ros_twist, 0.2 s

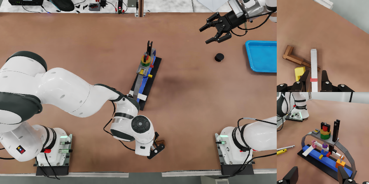R 447 -284 401, -21 80 -57, 97 26 1, 69. L -31 -26 84, -15 -15 -98, -57 82 -4, 24. Camera -88 36 1046, 36 0 -93, -1 -100 0

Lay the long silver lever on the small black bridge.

right_twist: {linear: {x: 0.000, y: 0.000, z: 0.000}, angular: {x: 0.00, y: 0.00, z: 0.00}}
right_gripper: {position: 0.070}
left_twist: {linear: {x: -0.001, y: -0.002, z: -0.001}, angular: {x: 0.00, y: 0.00, z: 0.00}}
left_gripper: {position: 0.024}
